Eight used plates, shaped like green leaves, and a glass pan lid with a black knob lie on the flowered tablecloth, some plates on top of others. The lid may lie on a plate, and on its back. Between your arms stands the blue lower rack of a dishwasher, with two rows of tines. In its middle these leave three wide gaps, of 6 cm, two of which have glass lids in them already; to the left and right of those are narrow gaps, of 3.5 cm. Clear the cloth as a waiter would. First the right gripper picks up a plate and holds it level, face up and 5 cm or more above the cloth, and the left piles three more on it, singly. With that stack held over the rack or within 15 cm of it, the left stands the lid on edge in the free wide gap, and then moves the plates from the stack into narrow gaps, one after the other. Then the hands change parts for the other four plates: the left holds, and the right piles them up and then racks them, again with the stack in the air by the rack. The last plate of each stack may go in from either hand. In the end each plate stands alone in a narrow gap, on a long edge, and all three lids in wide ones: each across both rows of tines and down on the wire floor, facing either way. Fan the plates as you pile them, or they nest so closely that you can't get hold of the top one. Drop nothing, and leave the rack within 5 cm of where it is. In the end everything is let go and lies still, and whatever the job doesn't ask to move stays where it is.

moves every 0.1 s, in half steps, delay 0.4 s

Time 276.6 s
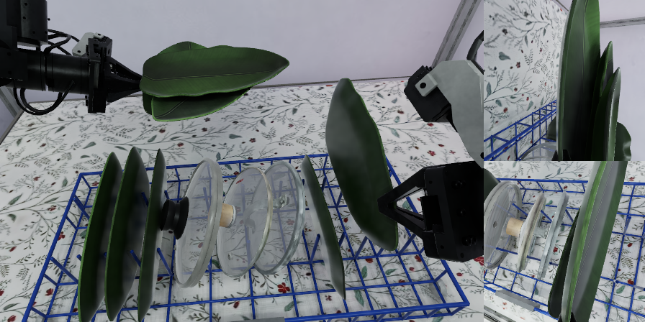C547 R536569298456573552589530534002 L460575368585540535541409504002

hold
hold
hold
R506508494502498494498
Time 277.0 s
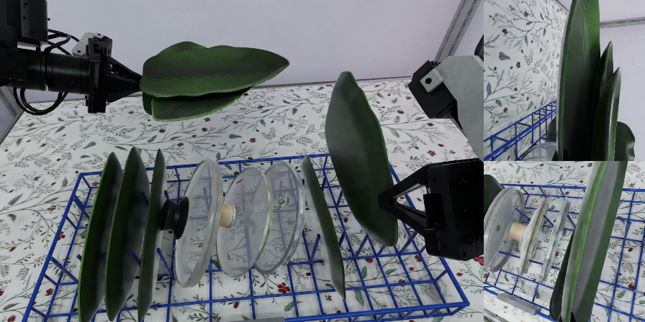C547 R536568299455571554589530535002 L460575368585540535541409504002

R511516489507498488498
R507530490509496491498
R498540494508496495498
R496558504506498500498
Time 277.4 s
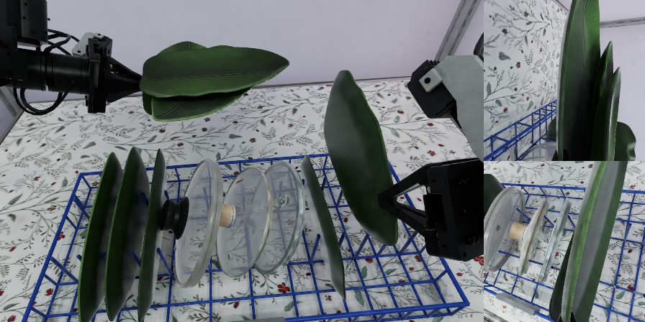C547 R536568299455571554589529536002 L460575368585540535541409504002

R493570508506500504498
R494576506504500506498
R496578506504500506498
R491546507503500508498
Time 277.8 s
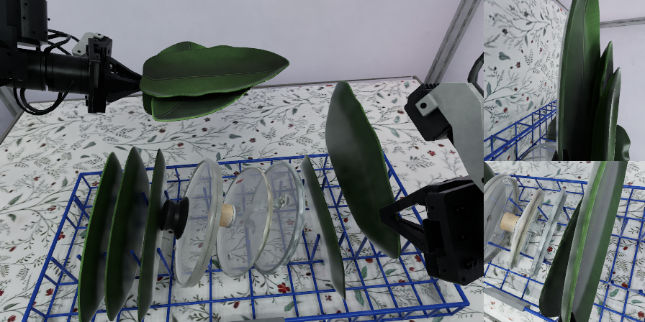C547 R537573297457571555589524539002 L460575368585540535541409504002

R491538509503500508498
R491536509502500506498
R496546506
R502554500496500500498
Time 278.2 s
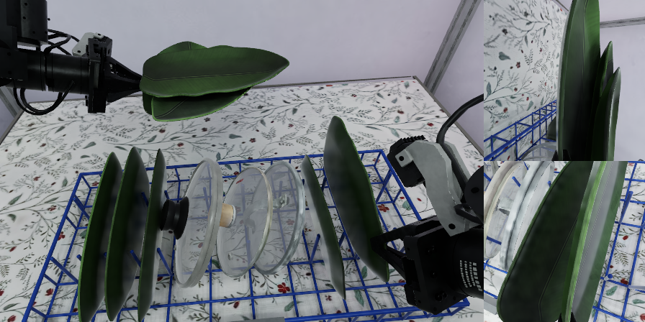C547 R538588296459573555589522539002 L460575368585540535541409504002

R502536502
R500514504
R500508504
R500508502
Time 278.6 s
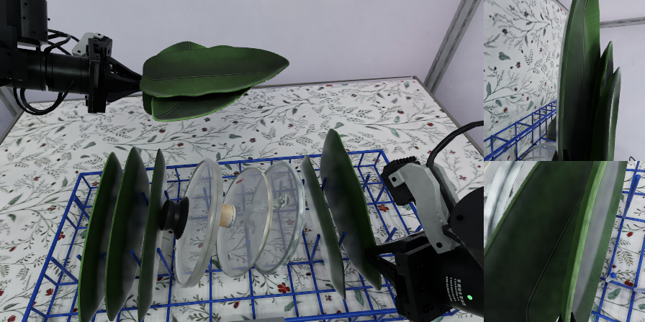C547 R539596296457571556589522540002 L460575368585540535541409504002

R498508500
R498508500
R498506500496502500518
R498506500496502500518
